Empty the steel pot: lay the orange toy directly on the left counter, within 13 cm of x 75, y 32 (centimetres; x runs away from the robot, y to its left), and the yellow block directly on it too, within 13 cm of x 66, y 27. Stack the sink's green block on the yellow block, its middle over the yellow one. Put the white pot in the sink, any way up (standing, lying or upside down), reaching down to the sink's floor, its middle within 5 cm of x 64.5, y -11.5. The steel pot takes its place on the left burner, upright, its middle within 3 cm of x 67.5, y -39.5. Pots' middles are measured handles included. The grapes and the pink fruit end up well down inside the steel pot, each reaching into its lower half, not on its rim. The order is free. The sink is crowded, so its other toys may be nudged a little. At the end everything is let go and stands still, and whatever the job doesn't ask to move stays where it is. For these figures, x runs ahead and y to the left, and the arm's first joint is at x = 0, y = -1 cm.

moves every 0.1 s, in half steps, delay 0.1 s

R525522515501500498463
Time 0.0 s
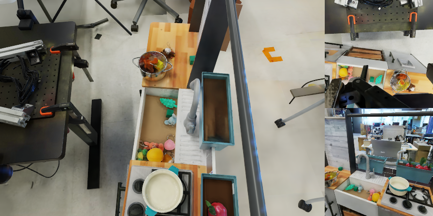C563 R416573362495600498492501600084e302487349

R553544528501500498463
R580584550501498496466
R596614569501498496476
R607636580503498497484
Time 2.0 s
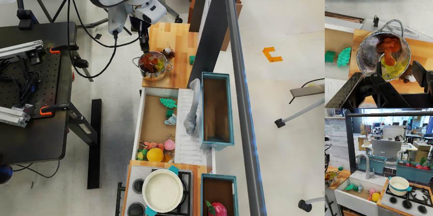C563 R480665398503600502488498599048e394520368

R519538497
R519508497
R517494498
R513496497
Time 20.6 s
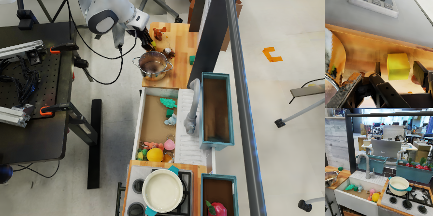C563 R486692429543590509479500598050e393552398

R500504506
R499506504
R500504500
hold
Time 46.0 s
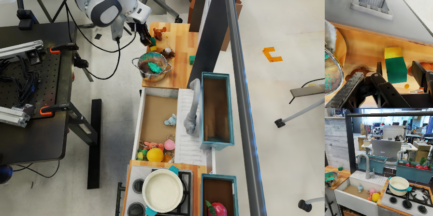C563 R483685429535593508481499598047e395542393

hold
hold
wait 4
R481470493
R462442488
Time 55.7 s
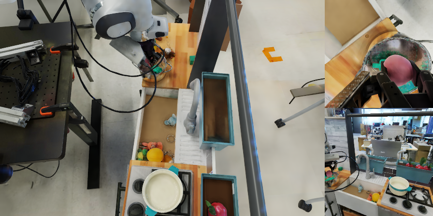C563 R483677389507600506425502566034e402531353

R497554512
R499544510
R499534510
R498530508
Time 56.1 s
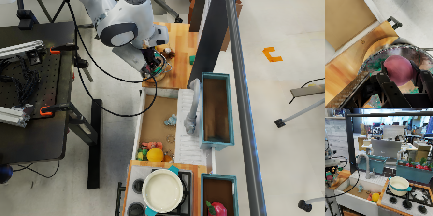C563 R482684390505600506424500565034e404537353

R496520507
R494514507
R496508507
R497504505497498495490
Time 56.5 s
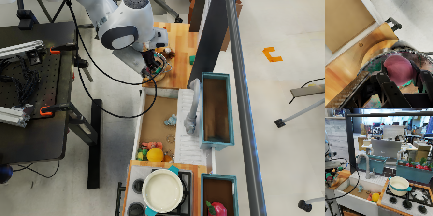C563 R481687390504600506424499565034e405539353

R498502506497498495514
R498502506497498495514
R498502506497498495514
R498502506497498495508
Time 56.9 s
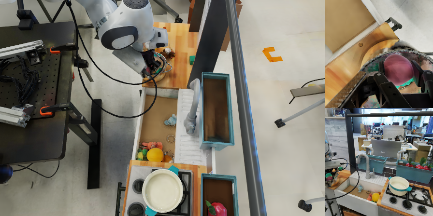C563 R482687390505600506424500565048e405539354

R495502505
R493500504
R491500502
R492498498
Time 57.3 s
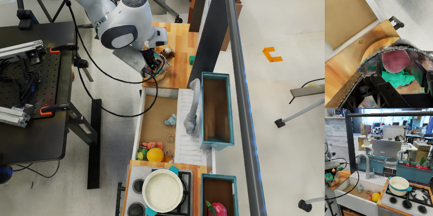C563 R482687391507600505423502563048e405539356

R495496497
R496494499
R498494499
R498494501
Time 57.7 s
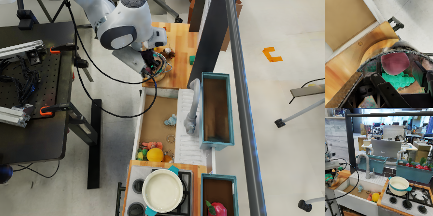C563 R482688390507600505423502564048e405539356

R498494501
R498494501
R498496501
hold
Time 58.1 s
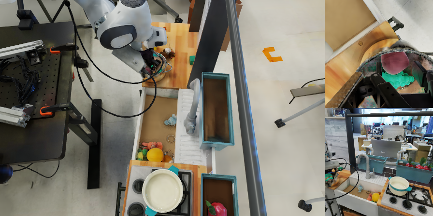C563 R482687390507600505423503564048e405538356

hold
hold
hold
hold
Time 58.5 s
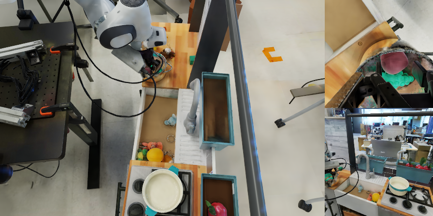C563 R481687390507600505424502565048e404537356

R490470499
R480440499
R479398492
R481368485
R483374446499506504484
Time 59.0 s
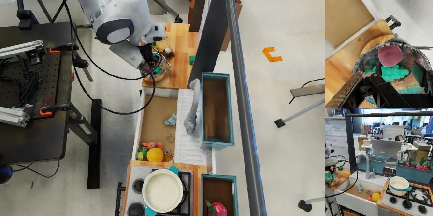C563 R481677391508599506424503565048e401530354

R482394411498512506484
R479434366498518508487
R478468341498520508500
R477490327498520508500
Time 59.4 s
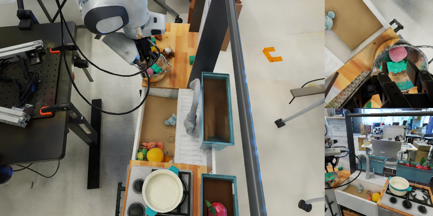C563 R480664375508600504431502572032e395520347

R478498323498520506500
R489500323498520506500
R500498326499518504500
R512496329499518504500
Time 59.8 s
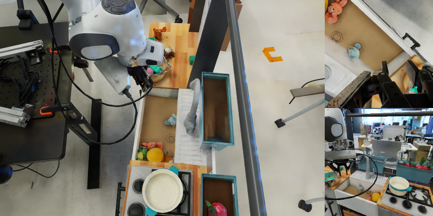C563 R478664347506600503441501580032e392518336

R522498328498518506500
R535500327498522506500
R547504328500524506500
R555514330500524506500
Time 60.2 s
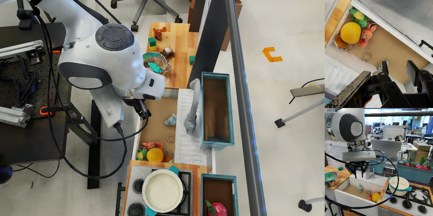C563 R479662320505600501452502588032e390519327

R561524330501524504500
R565530331501522504500
R567532333501522504500
R561532361501516504500
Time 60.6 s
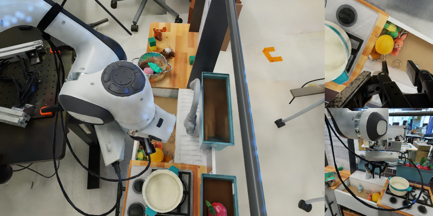C563 R485661295503600499465502594032e391526320

R554532388501512504500
R543530433503506503500
R532526465
R523522483e518542501
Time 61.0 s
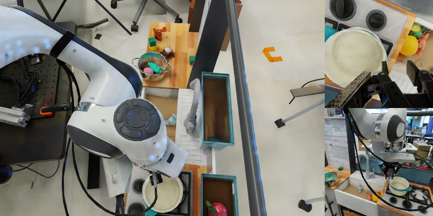C563 R490663282502600500471501596032e393533315

R515518490
R513516491
R511516490
R511514490
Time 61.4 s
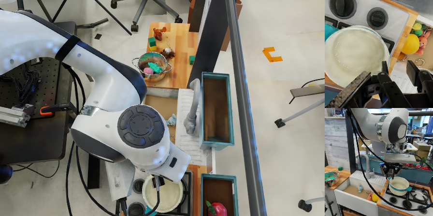C563 R490664282501600501471499596032e394536315

R513508491
R510500492
R506496493
R503494497
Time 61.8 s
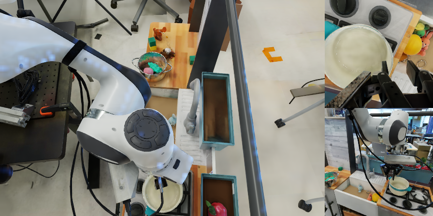C563 R492666281501600501470500595032e395539316

R498496499
R498498501
R496500501
R496500501
R496500501
R495500503
R495500503
R495500503
R495500503
R496498501
hold
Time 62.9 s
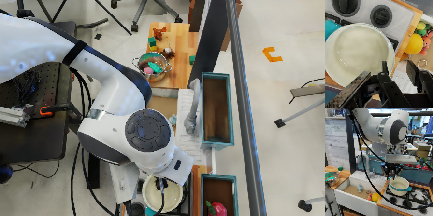C563 R492666281501600501470500595032e395539316

hold
R500496500
R505516495498498499500
R509536488498496499500
R509552490
R509562488
R513562489
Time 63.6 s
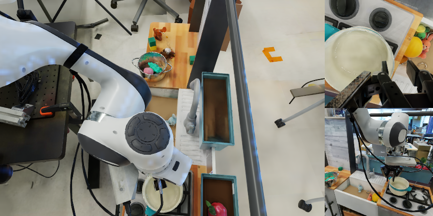C563 R490670281499600501469498595032e396541315

R520556489497496495500
R521548489497496495500
R521540489496498493500
R519530491496498493500
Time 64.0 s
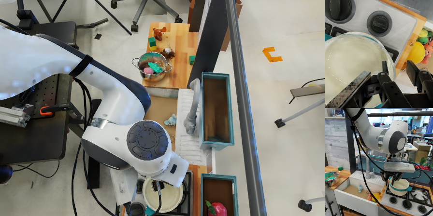C563 R489676281499600502468498595032e397545315

R517520492495498495500
R517514492495498495500
R517510490495498495500
R517510490495498495500
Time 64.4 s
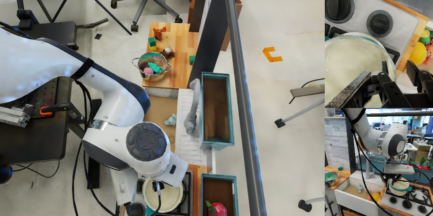C563 R489677281500600502468498595032e397546314

R517510492497498495500
R515510491
R515510491
R510510492497498497469
R508506494498498499469
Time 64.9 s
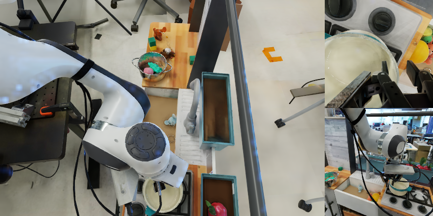C563 R490678280501600501468499595029e397547314

R505504495498500499472
R503500497498500501481
R501498498498500501490
R496502501499500502494
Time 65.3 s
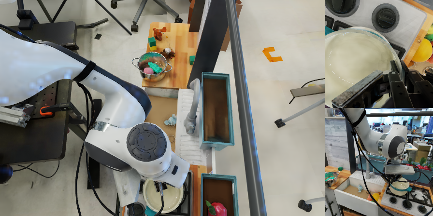C563 R492678280503600500467501594006e397548314

R491506502501502502495
R492504500501502502495
R492504500
R492504500
R492504500
R492504500
R492504500
R492504500
R492504500
R483470508
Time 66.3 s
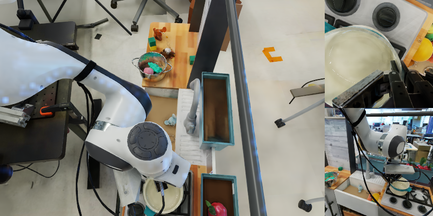C563 R492678280502600500467501595006e397547315

R476438514
R472416542
R475394570501498504495
R479406619
R480428654498496506495
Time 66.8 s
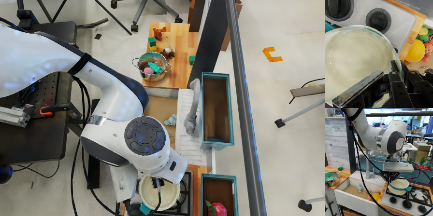C563 R489672285500600501469499595006e397541317

R477464682498496506495
R476490692498494506495
R488514687497494503495
R501528678
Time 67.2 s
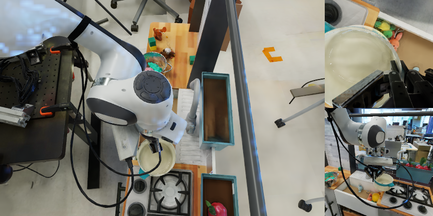C563 R486674313493600502468496595006e399535327

R515546661497496497495
R529564650497496497495
R533582618
R540594591498498493495
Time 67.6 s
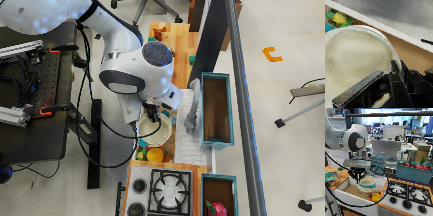C563 R484684338488599502467495594006e403540336

R541594556498498491495
R541586533498498491495
R539572518499498489495
R532564513498498491495
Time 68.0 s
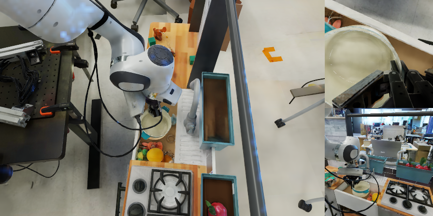C563 R484699345488599501467494594006e407552341

R529552510498498491495
R527542509498498491495
R522532510498498491495
R520526509498498491495
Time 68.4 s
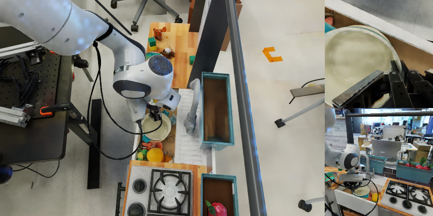C563 R484708345488599501467495594006e408559341

R516512508498498491495
R513506507498498491495
R510506509500498492495
R508506508500498492495
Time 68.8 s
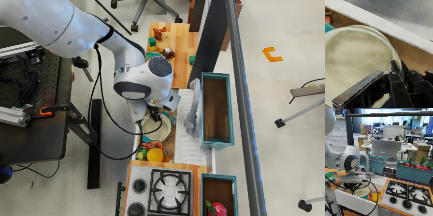C563 R484709346488599501467495594006e408561342

R510502509500498492522
R513496507500498492522
R513496507500498492520
R518490509500498492512
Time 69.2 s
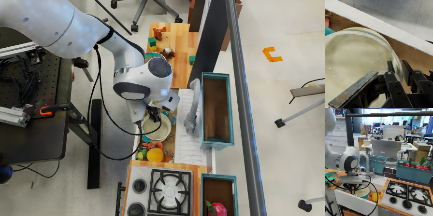C563 R483710345487599501467495594025e408562341

R522484510501498490500
R522482510501498490500
R522482510501498490500
R522482510501498490500
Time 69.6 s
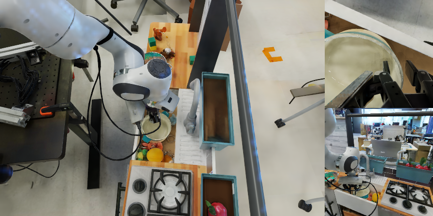C563 R484711345489599501467495594028e408562342

R516484508500498494500
R508484508
R502486507
R499488502
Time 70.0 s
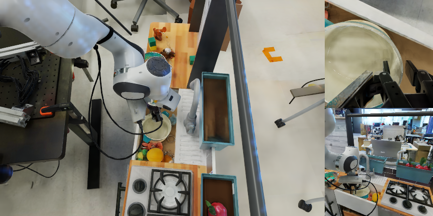C563 R486709347492600501466496594028e408561342

R496492499
R495496497
R495500497
R497502497
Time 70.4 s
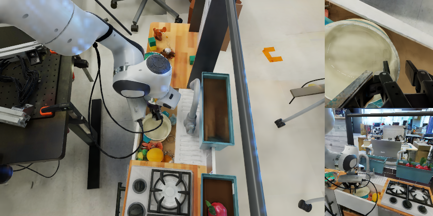C563 R486708347491600501466496594028e408560342

hold
hold
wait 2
R494472500
R484444500
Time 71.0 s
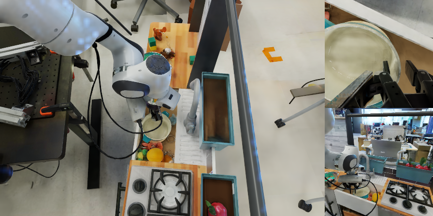C563 R486708347491600501466497594028e408558342

R482400504
R482364506
R477342531501500498500
R466336557
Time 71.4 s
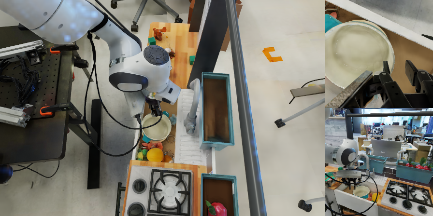C563 R487694347494600500466498594028e406546343

R454354597502498499500
R445376624502496499500
R448412650501496496500
R458438661502496494500
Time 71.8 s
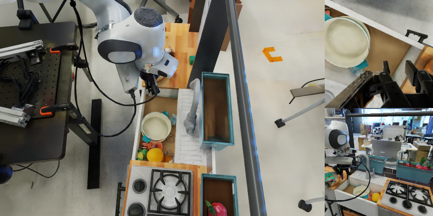C563 R482674363496600500464498593028e401530349

R475468667502496492500
R491486669502496492500
R500504665503496490500
R505516661501496490500
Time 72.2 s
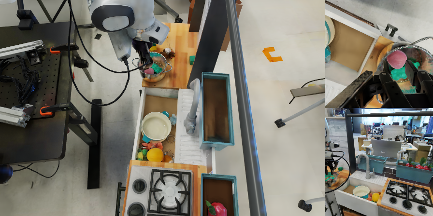C563 R478670390500600501462499593028e398524360

R508522628501496490500
R511530598500496492500
R519528553500498494500
R525522521
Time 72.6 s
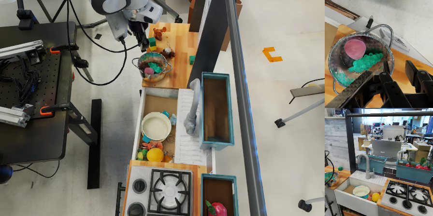C563 R475671408503600502461499592028e397525368

R528518503
R529514499
R526512503
R525512507
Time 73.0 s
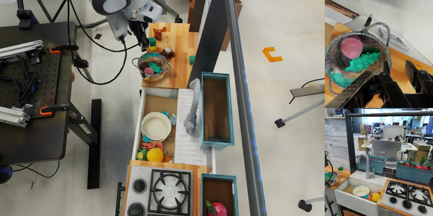C563 R476672408504600502461500592028e398527369

R521512508
R513510505
R507506504
hold
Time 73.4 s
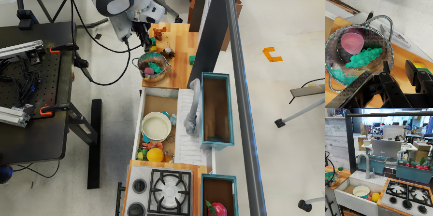C563 R479673408505600502460501592028e399529370

R497498503
R495496503
R494496500
R494496498
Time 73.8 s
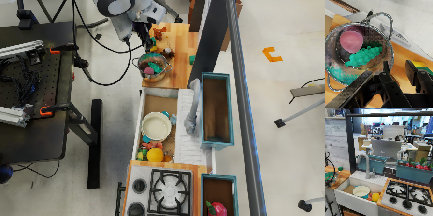C563 R480674409505600502460500592028e399529370

R495496497
R495496497
R495496497
R495496497
R495496497
R495496497
R497496497
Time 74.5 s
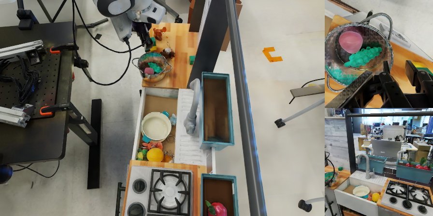C563 R479674409505600502461500592028e399529370

R496496499
R496496499
R498496499
R498496499
R496498499
hold
